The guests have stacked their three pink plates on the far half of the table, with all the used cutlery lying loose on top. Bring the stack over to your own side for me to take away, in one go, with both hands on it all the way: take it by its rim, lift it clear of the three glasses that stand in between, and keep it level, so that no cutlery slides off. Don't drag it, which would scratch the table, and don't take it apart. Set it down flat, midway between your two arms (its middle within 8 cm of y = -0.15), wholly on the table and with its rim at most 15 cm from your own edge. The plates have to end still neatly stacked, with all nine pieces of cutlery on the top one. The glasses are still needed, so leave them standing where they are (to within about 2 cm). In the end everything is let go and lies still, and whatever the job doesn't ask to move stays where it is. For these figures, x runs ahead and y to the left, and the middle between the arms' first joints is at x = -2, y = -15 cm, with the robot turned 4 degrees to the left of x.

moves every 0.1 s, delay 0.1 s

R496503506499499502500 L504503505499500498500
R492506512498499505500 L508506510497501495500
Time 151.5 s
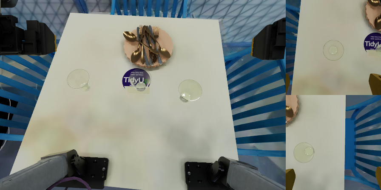C568 R567566303503589546600499496093 L429569308500589545600500500093

R486513523496498509493 L515512519494501491493
R479516531495498513493 L523515527493502487493
R480509527498498512500 L522508522496502489500
R479506529500498512492 L525506522497502487493
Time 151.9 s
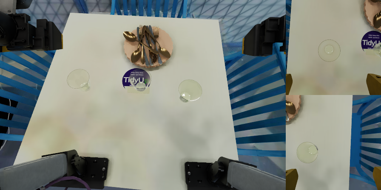C568 R564573309496593538600505497087 L431575314506593537600494500087

R477504531501498513492 L526505523498501486493
R478503530501498513500 L525505523498501487500
R476509533499498514493 L527510525496502486492
R475511534498498515493 L528512527496502485492
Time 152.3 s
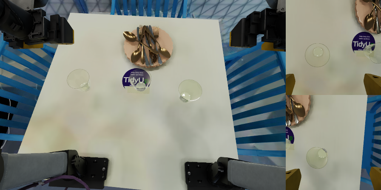C568 R560578317486593533599516498078 L437580320516594531599483500078

R476508531500498514500 L527509525497502486500
R475510532499498514492 L528511526496502485493
R475512532499498515492 L529512526496502485493
R475510532499498514500 L528511525497502486500
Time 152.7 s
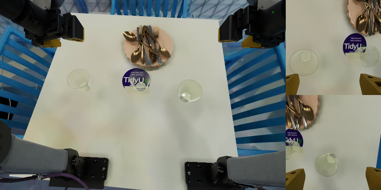C568 R555584324476593529597525498069 L442586326525593525597474500070

R475514532498498515493 L529514525496502485492
R474515533498497516493 L529515526495502484493
R475513531499497515500 L528513526496502485500
R474516531498497515492 L529516525495502485493
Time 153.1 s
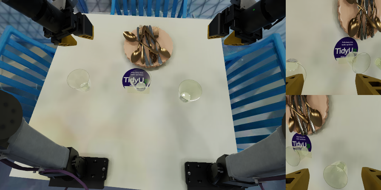C568 R550591333465591524593536498059 L447593334536591519593463502059

R472517531497497516493 L531517524495502484493
R473516531498498515500 L530516524495502484500
R473519531497498516495 L530518524494502484495
R473520530497497516495 L530519524494502484495
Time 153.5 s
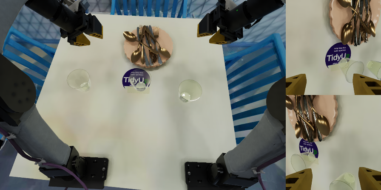C568 R544600343453586518588548498051 L454603342548587512587452504051

R473519530497497516500 L530519523494502484500
R473521529496497516500 L531521522493502484500
R472522527496497516500 L530521521493502484500
R474520525496498515500 L529519519493502485500
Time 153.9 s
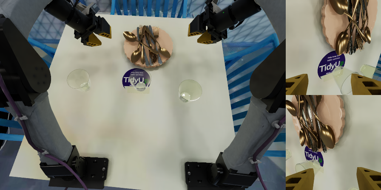C568 R540608351444582514582557497047 L459611349556582507582443506048

R478512516496498513500 L524511511495502488500
R481508513497498511500 L522507508495501489500
R482505511497498511500 L520505507495501489500
R483507510496498510500 L519506508495501489500
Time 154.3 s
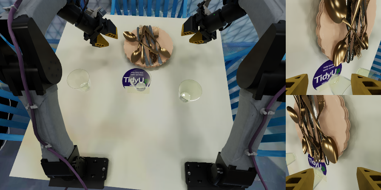C568 R535616359436576512577564498047 L464618355564577504577436508048

R483510506495498510500 L518509505494502490500
R484509501493498509500 L517508500493502491500
R485507498493499508500 L517504498494502492500
R485504499494499508500 L516502496494502493500
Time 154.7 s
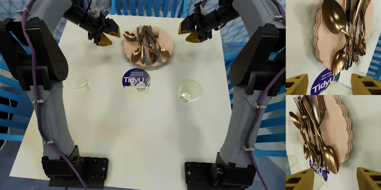C568 R533619363433573511573568499047 L466622360567574503573433508048

R486504498494499507500 L516502496493502493500
R486505499494499507500 L515503496493501493500
R486506498493499507500 L515505495492501493500
R488504495493499507500 L514503492492501493500
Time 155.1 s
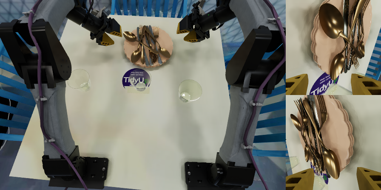C568 R532621365431572511572569499047 L467623361569572503572431507048

R489502494494499506500 L513501492493501494500
R490500492494499506500 L512499492494501495500
R490500493494499505500 L511498492494501495500
R490500493494499505500 L511498492494501495500
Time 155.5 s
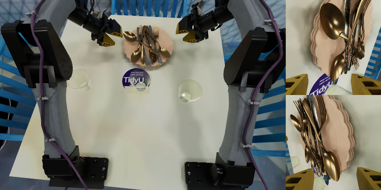C568 R532622366430571510571570498047 L468624362570571502571430508048

R490500493495499505500 L511498492494501495500
R490501492494499505500 L511498492494501495500
R490501492494499505500 L511498492494501495500
R490501492494499505500 L509499492494501496500
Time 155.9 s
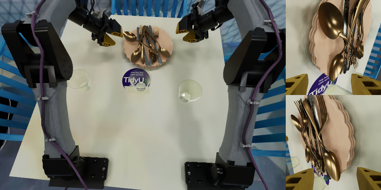C568 R532621366430571510571570498047 L468624361571571501570429509048

R490501492494499505500 L507500494495501497500
R490501492494499505500 L503500496497500499500
R492501494495499504500 L501499497
R495500496497499503500 L500500498
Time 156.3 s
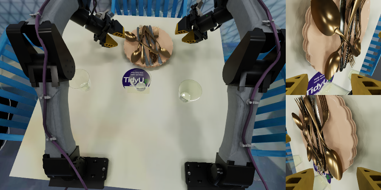C568 R531621365429570508570572497047 L470624360573569498568428510048

R498499498 L500499498
L500499498
L500499498
L500499498
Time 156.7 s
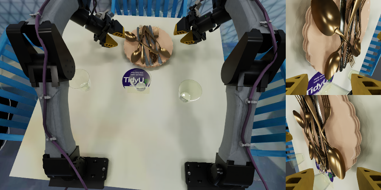C568 R529622364427568506568573495047 L470624360573569498568428511048

L500499498
L500500498
L500500498
hold
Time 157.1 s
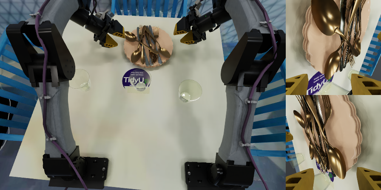C568 R529621364427568506568573495047 L470624360573569498568428511048

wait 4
R499505504502501499500 L500504502501499499500
R498510509503502499500 L500507506503498499500
R497519508503502499500 L501514508504498499500
R496524507503501499500 L501517510506498499500
R496525505 L502517511508499499500
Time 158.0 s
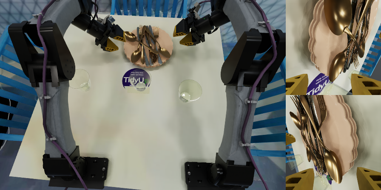C568 R529626364427568506568573494047 L471629358573568496568428515048

R495520506504501499500 L502515511508499500500
R495517506504501499500 L503509512509499500500
R495514506504501499500 L503506512509499500500
R495509506505500499500 L503504512509500500500
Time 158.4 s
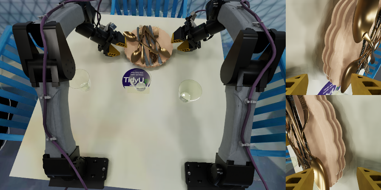C568 R528634364427568505568573493047 L471637358573568497567428516048

R496509505504500499500 L503501512509500500500
R495508504503500499500 L503499512509500500500
R495508503503501499500 L504501509508500500500
R490508502 L509502508507500500500
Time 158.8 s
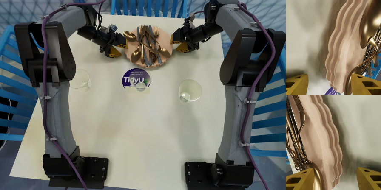C568 R528636365427568507568573495047 L472639359574567499567427515048

R485507500501500499500 L514503508506501500500
R481502502 L519503508506501501500
R477502500502498499500 L521503507505501501500
R479502499 L517503507504501501500
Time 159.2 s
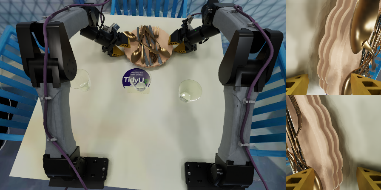C568 R525638365426567507567574494046 L476639360575566501566426512047

R483503499 L513504506504500502500
R488504500 L510505506504500502500
R491504499 L508505506503500502500
R490504499501499498496 L509506505504501502495
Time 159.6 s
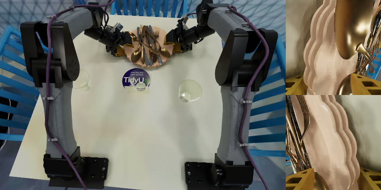C568 R521638366425566507566575495046 L479639360575566501565425513047

R488505498 L511506505505501502495
R488505498502499498493 L511506505505502501493
R489505498502498499495 L510506505506502500500
R488505498502498500490 L510506505506503500491
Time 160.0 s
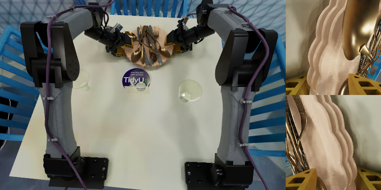C568 R521639366426567507567574494040 L478640360574567501566426514040

R487505497502498500493 L511505504507503499492
R486503497503497500486 L511504505507503499486
R485502497503497501486 L513503505506503498486
R484500497503497501486 L514501505506504498486
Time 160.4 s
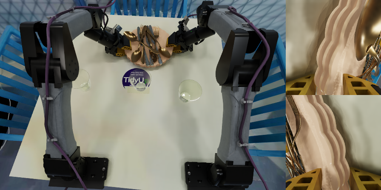C568 R522640366427568507567574494028 L477641360573568502567427515027

R484501497502497500493 L514501505506504498486
R484501497502497500493 L514501505506504498493
R484501497502497500493 L514501505506504498493
R484501497502497500490 L514500505506504498493
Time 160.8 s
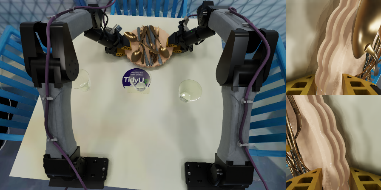C568 R522640366426567507567574494027 L477641360573568502567427515026

R484500497502497500490 L514500505506504498490
R484500497502497500490 L514500505506504498490
R484501497502497500490 L514500505506504498490
R484501497502497500490 L514500505506504498490
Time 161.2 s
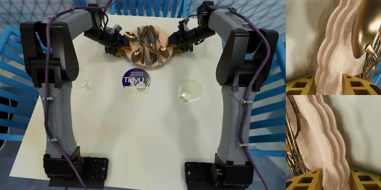C568 R522640366426567507567574494027 L477641360573568502567427515025

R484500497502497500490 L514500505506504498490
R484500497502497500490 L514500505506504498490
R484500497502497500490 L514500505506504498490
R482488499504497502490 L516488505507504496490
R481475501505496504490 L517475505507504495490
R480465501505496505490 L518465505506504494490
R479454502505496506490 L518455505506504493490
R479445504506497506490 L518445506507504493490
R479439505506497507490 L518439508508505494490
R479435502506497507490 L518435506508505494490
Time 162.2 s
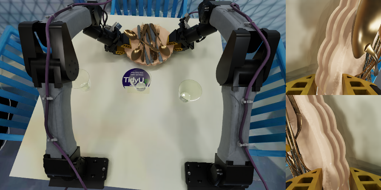C568 R522636366427568507567574493027 L477637361574567501566427516025

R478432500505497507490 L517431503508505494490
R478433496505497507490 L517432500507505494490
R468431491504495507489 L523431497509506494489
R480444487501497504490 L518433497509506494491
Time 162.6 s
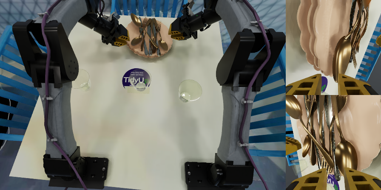C568 R520621368424564509565576498013 L479624362575566501566426514013

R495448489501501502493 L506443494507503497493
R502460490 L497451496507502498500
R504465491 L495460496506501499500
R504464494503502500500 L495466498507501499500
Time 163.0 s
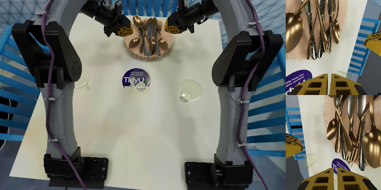C568 R515612366422563507563578499000 L483613361577564500563423511000

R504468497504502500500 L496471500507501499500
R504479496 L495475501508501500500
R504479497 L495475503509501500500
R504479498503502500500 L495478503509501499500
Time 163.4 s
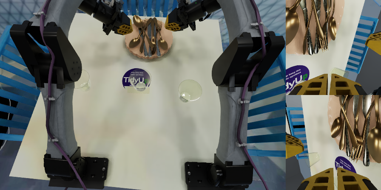C568 R515608365422562507563578499000 L483609360577563498563423512000

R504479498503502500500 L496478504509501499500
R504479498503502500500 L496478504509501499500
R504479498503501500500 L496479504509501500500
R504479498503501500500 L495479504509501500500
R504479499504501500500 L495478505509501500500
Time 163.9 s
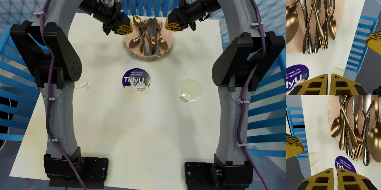C568 R515607364422562507563578498000 L483609359577563498563423513000

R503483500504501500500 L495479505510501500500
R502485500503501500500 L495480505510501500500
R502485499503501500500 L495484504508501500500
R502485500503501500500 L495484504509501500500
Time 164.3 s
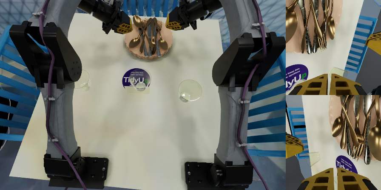C568 R515606364422562507562578498000 L483608359577563499563423512000

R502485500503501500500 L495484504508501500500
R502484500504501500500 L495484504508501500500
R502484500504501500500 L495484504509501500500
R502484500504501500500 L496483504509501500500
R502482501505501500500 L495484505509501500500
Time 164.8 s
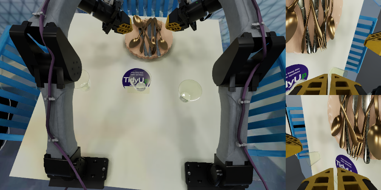C568 R516607364422563506563578497000 L483608359577563499563423512000

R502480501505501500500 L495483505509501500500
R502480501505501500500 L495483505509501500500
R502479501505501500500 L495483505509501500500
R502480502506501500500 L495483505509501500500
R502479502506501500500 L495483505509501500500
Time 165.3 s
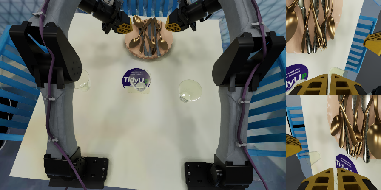C568 R516608364422563506563578497000 L483608359577563499563423512000

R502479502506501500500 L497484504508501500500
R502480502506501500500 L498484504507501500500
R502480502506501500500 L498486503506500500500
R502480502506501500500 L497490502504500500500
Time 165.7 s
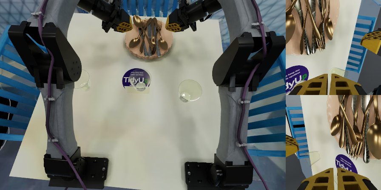C568 R516608364422563506563578496000 L483606360577563500563423508000

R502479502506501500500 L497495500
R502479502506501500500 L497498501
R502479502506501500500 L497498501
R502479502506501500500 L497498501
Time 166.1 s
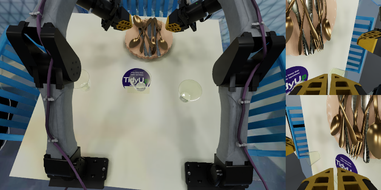C568 R516608364422563505563578496000 L483604360578563501563422506000

R507484509507502498500 L493503509503498501500
R512491515509504497500 L489508517506498502500
R518504523509505496520 L483517528509496504520
R522523528507506494520 L479526537511496505520
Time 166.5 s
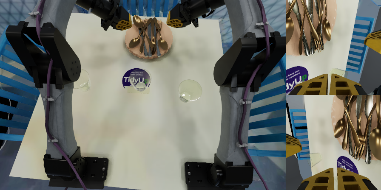C568 R517604365422562510562578500004 L483604361578563503563422505004

R523530533508507492512 L477538542511495507512
R518531528507505493500 L482541535507496507500
R515539526505505493520 L484546530505496507520
R514545523502504493520 L486544528505497507520
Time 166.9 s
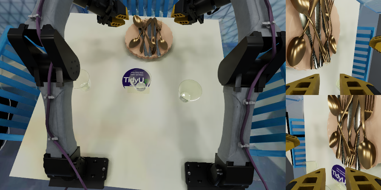C568 R522604371425563519565576503024 L478607369576564512564424499024

R514542523502504493510 L486541528506497506511
R514535523504504494500 L485544526504497506500
R513534520503504494500 L485542523503497506500
R511535517502504495508 L487538520503497506508
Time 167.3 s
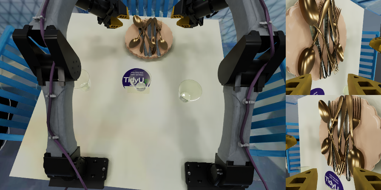C568 R525609375427564523567574504039 L476612374574565516566425496040

R510535514500503495508 L489533519503497505508
R509531513500503495500 L490531517503497505500
R509527514501503495500 L489534516501497505500
R509529514501503495500 L489537514500497505500
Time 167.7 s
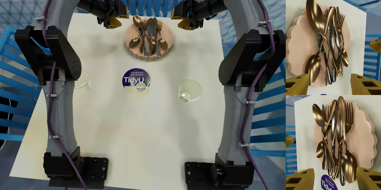C568 R526613377428565525568574503046 L475613377573565520568427493047

R509531515501503495500 L488538514499497504500
R509531513500503495500 L489536513499497504500
R508532511499502496500 L490535511499498504500
R507531509499502496500 L491531510499498504500
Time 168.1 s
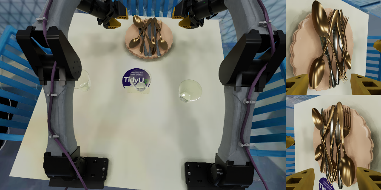C568 R527613378429565527569573504046 L474616379572566521568427493047

R506529509499502496500 L492528509499498504500
R505527508499502496500 L492528509499498504500
R505528507498502496500 L492528509499498504500
R505528506498502496500 L493527509499498504500
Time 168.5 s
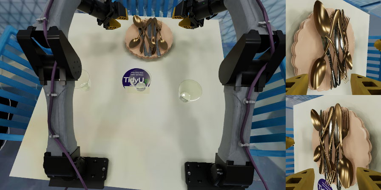C568 R527614379429565528569572505046 L474616379572566521568427493047

R505528506498502497500 L492527509499498503500
R505528506498502497500 L493527509499498503500
R505525506498502497500 L493527509499498503500
R505522506499502496500 L493527509499498503500
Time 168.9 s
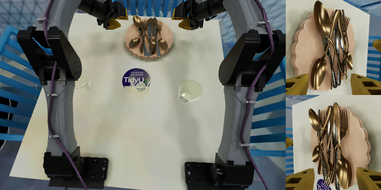C568 R527615379429565527569572504046 L474616379572566521568427493047

R505522506498502496500 L493527509499498503500
R505522506498501496500 L493527509499498503500
R505522506498501497500 L493527509499498503500
R505524505498502497500 L493524508499498503500
R505528502496502497500 L494515505500498503500
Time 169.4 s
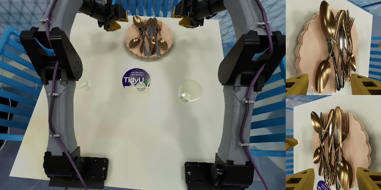C568 R527614380430565529569572506046 L473621380571567521569428494047

R505528502496502497500 L497503504
R505520504499501497500 L499498502
R505518505499501497500 L500498500
R505518505499501496500 L500498498
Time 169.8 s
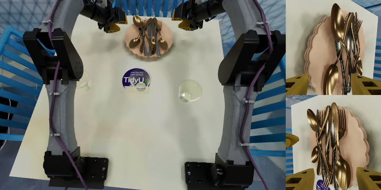C568 R527616379430566527569572504046 L472624381570568522571429494047

R505518505499501497500 L500498498
R504519505499501497500 L500498497
R504521504498501497500 L500497497
R504521504498501497500 L500497498
